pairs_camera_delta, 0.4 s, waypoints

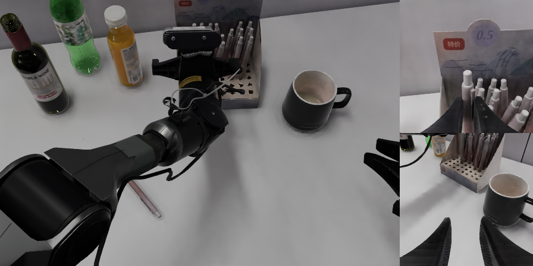R 264 31 591, -66 -39 64, 70 -61 36, 25. L -9 -161 721, -4 -70 71, 100 -1 4, 10. Camera 697, 0 -50 -87

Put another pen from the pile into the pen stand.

R: position x=+0 y=+0 z=+0 rotation rx=+0.0 ry=+0.1 rz=+0.0 grip=-1 | L: position x=-1 y=+4 z=+7 rotation rx=+0.1 ry=+0.1 rz=+0.3 grip=-10
